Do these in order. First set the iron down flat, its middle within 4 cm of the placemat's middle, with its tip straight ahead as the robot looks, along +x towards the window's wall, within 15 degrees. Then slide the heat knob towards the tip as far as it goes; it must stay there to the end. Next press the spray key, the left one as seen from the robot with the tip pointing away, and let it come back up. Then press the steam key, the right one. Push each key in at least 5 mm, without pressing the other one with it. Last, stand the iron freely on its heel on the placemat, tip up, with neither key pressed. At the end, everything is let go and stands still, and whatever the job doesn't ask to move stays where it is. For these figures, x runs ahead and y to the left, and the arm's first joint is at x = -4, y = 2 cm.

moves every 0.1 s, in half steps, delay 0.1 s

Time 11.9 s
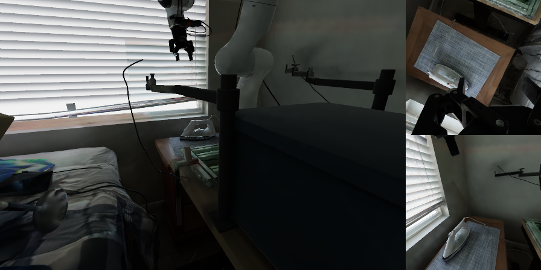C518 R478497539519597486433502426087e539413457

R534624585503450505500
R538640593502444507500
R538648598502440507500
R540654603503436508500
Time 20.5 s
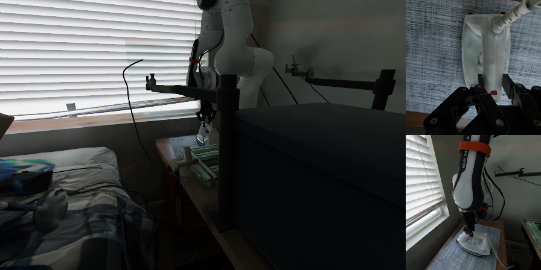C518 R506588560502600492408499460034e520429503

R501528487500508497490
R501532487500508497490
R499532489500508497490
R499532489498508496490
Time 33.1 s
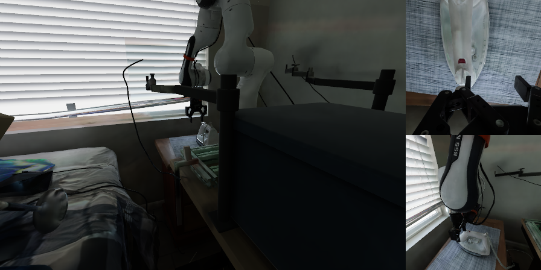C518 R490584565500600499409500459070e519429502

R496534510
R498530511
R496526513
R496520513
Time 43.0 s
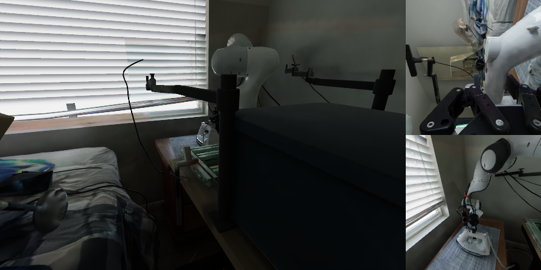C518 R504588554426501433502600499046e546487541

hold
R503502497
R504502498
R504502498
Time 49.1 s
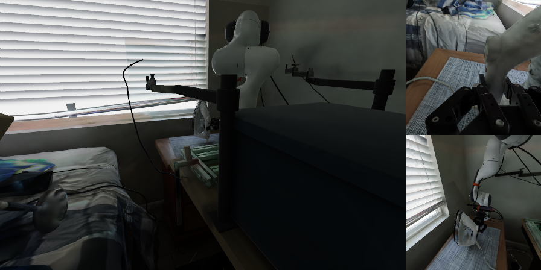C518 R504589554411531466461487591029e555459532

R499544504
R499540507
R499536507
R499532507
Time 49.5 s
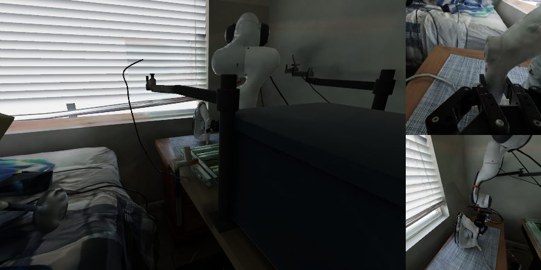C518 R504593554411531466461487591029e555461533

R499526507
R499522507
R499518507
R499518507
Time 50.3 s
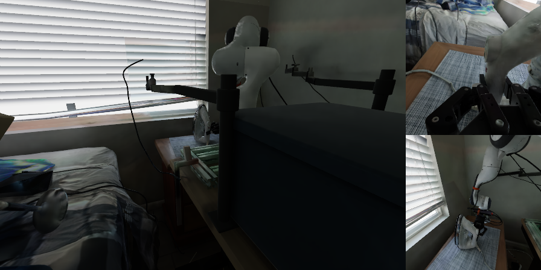C518 R504597555411530466461486591029e556465534

hold
hold
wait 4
R503500497500500500514
R503500497500500500513
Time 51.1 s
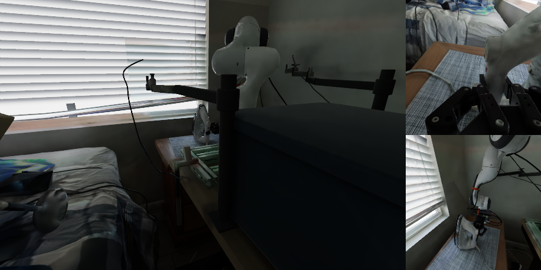C518 R503596555411530466461486591029e555465534

R503500497500500500513
R505506497500502497507
R505510497
R505510497
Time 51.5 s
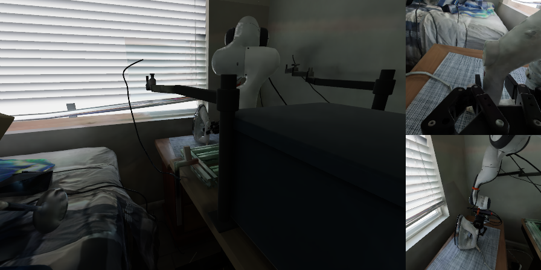C518 R503595555411529466460486591042e555465534

R505510497
R505510497
R505508497
R503506497
hold
R516494506
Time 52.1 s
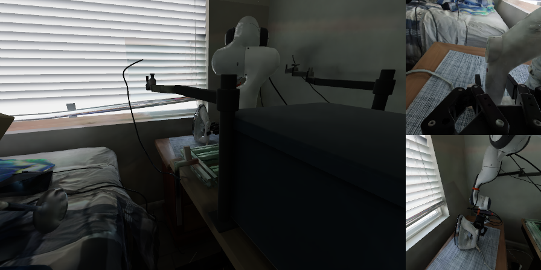C518 R504597555411530466461486591042e556465534

R533486514
R558478522
R575468530
R585460534
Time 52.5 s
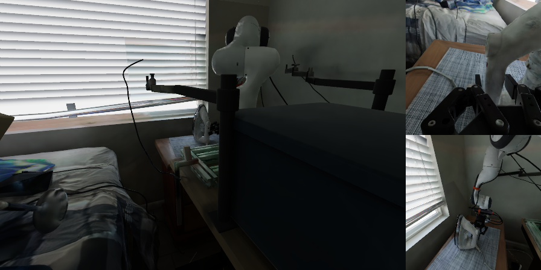C518 R509596557411532468463486592042e557464534

R588458533497496503500
R581462530496494502500
R571468523495494503500
R545476513495492503500
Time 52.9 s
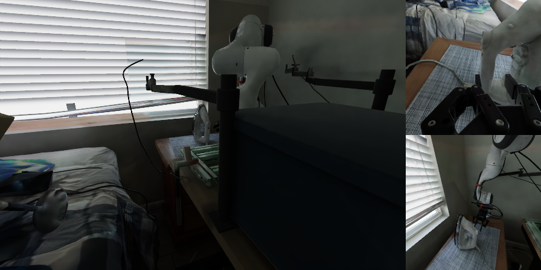C518 R522591562410532470464484592042e561463532

R524486506493492502500
R508492500493492502500
R503496497493492502500
R503496494493492502500
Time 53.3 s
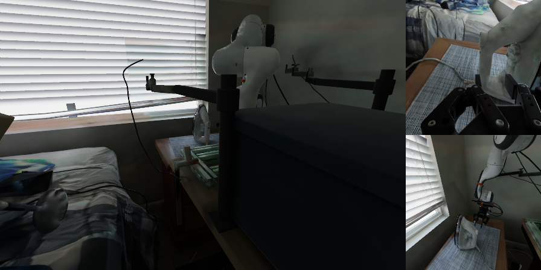C518 R524590564410532470464484592042e563463532

R503496494494492500500
R501500499496494502500
hold
R499506501
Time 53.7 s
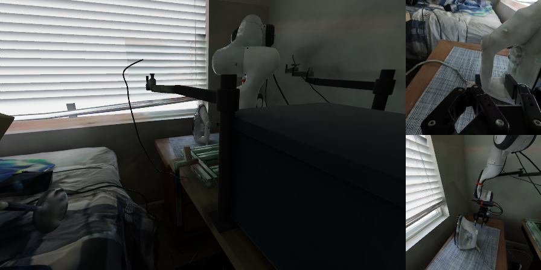C518 R525588563411531466461486591042e563464532

R497506500
R497504500
hold
hold
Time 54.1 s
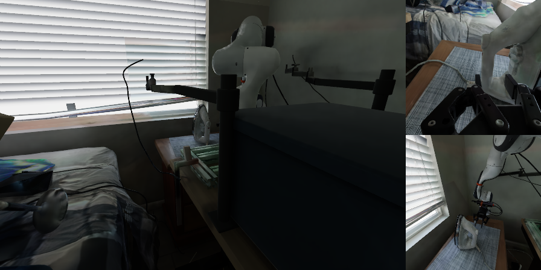C518 R525589563411530466461487591042e563465532

hold
hold
hold
hold
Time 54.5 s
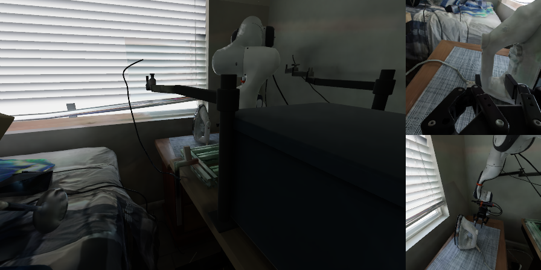C518 R525590563411530466460486591042e563465532

hold
hold
hold
hold
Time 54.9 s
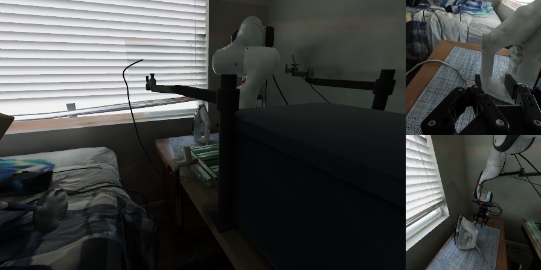C518 R525590563411530466460486591042e563465532

hold
hold
hold
hold
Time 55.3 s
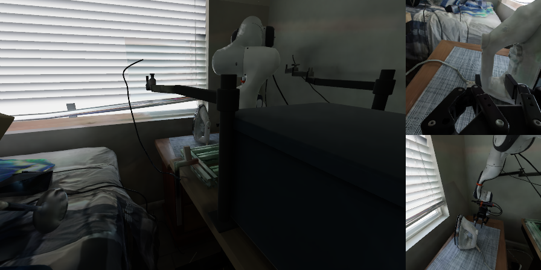C518 R525590563411530466460486591042e563465532

done
